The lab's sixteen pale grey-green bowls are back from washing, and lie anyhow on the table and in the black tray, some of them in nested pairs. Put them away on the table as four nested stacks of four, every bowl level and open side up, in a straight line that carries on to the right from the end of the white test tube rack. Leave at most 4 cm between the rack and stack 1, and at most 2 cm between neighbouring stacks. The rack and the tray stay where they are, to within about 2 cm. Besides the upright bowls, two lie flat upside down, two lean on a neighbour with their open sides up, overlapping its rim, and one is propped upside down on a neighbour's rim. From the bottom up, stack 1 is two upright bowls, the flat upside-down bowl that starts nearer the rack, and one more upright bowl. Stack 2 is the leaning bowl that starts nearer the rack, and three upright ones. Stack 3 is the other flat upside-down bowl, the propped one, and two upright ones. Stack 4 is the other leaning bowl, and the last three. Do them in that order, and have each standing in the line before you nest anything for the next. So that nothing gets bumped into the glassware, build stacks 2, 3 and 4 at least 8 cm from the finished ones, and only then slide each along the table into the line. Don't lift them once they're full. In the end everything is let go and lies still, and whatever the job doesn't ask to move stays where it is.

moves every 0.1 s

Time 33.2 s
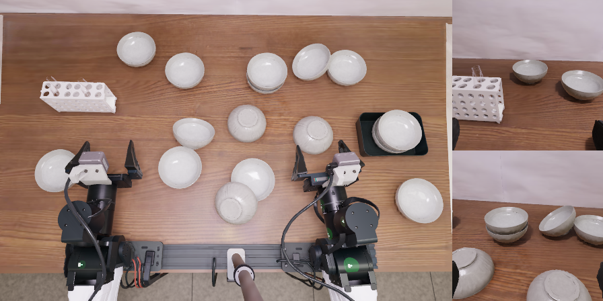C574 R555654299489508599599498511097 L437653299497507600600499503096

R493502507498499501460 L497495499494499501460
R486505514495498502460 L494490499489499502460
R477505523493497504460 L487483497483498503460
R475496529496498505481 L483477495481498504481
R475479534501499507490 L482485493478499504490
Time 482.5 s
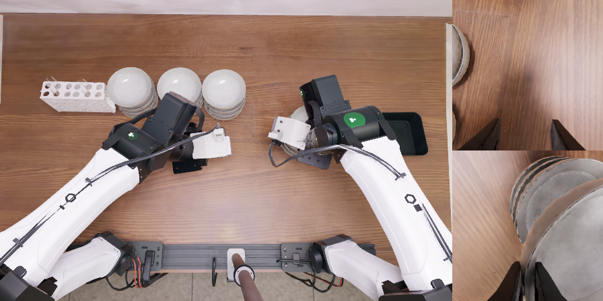C574 R553660299510597521528477593010 L490665296543587522515517402037

R496491505508502501491
R497489506508502501491
R497488507508501501491
R498488507508501501491
R498489507507501501491
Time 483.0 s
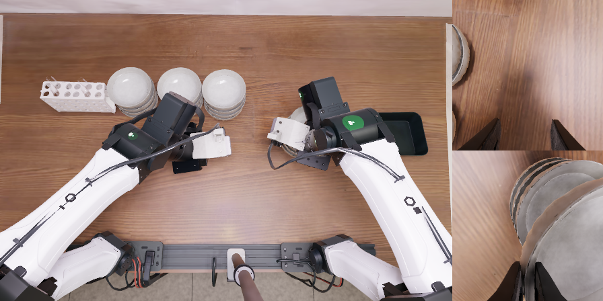C574 R553660299509597523529475593010 L490665296543587522515517402037

R498490506506501501491
R498494504504501501491
R499496503
R499497503
R500498502
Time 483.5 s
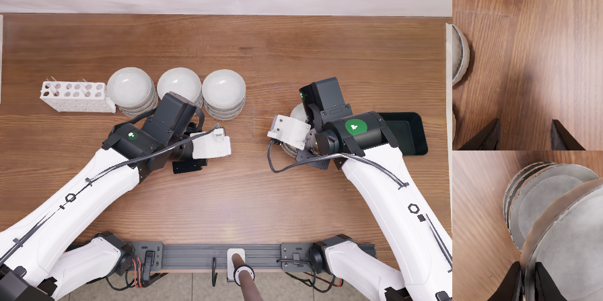C574 R552658300509596527530472591010 L490665296543587522515517402037

R500498501
hold
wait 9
R500510501
R500518503
R500522503501500500491
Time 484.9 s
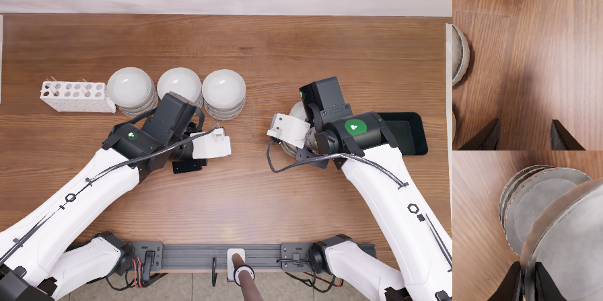C574 R552659301509595528530470591010 L490665296543587522515517402037

R500526501
R500523501
R500520503
R501518503
R501516501
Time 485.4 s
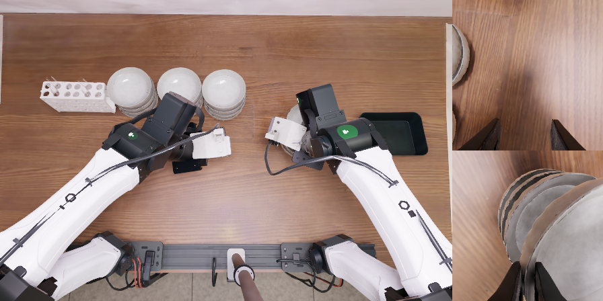C574 R552664302508595530530469590010 L490665296543587522515517402037

R501517500
R501519499
R501520498
R501519497497500499491
R501516497497500499491
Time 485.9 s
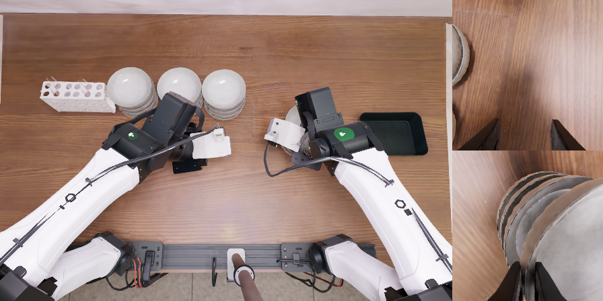C574 R551667302508595531530468590010 L490665296543587522515517402037

R501514497497499499491
R502513497497499498491
R502513496497499498491
R502511496497500499491
R502506498
